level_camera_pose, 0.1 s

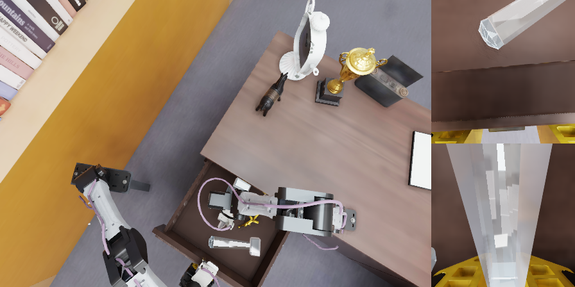R 80 1054 24, 3 99 14, -88 -4 47, 19. L -50 1029 -239, 23 90 36, 82 2 -58, 43. Camera 958, 0 98 22, 100 0 0
R520763256503599514412496547019 L487757190523590536582502442043

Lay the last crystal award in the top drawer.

R531771260516596523409505541000 L487757190523590536582502442044
